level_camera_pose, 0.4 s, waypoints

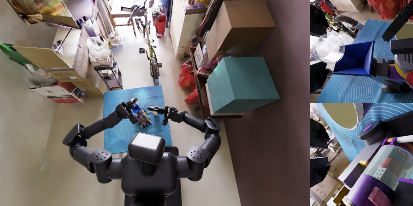R -59 1162 393, -81 46 36, -58 -70 -42, 16. L -192 1009 390, 11 80 59, -80 42 -42, 43. Camera 1341, -1 94 35, 100 1 0
R485790348419546536442430458016 L452752348511580559420542458043

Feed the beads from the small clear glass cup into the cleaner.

R485790348419546536442430458017 L452751349517589543423539450000
